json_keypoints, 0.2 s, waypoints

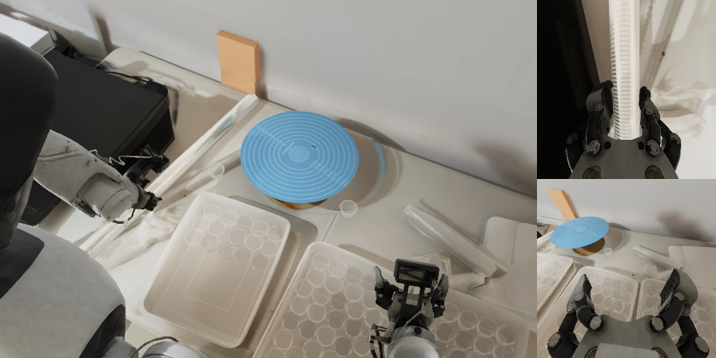R 439 -471 218, 94 24 -24, 24 -97 0, 120. L 480 182 33, 58 8 -81, -21 -95 -24, 40. Camera -66 -405 1108, 54 25 -81, 41 -91 0
{"right": {"points": [325.9, -499.6, 247.1, 421.8, -403.4, 217.9, 455.8, -539.4, 217.6]}, "left": {"points": [410.2, 172.5, 130.3, 473.6, 153.6, 25.8, 486.0, 210.5, 40.2]}}

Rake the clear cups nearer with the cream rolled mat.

{"right": {"points": [326.1, -499.7, 247.2, 421.9, -403.4, 217.8, 455.9, -539.4, 217.6]}, "left": {"points": [410.6, 174.1, 130.0, 471.9, 145.8, 23.0, 488.4, 221.7, 42.3]}}
